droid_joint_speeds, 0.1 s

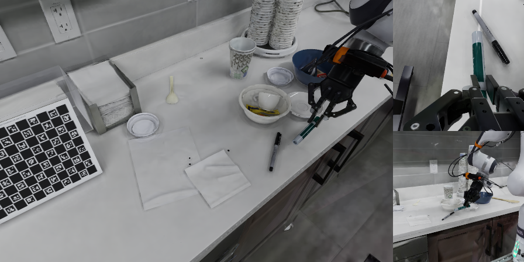R joints -7 8 -6 -135 44 121 40, 460 28 65, -6 62 -78, 99 12 2, 17. Camera 268 605 579, 52 -43 -74, -63 -78 1

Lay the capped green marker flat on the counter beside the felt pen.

[0.01, 0.18, 0.02, 0.00, 0.10, 0.13, -0.13, 1.00]
